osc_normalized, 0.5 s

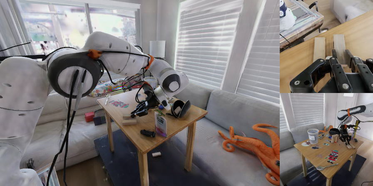R 500 -10 27, -60 53 -59, 67 75 -1, 25. Camera 124 -454 402, 64 66 -39, 71 -71 -2

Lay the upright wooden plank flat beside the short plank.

[-0.001, -0.002, 0.000, -0.002, -0.002, -0.005, 0.99]
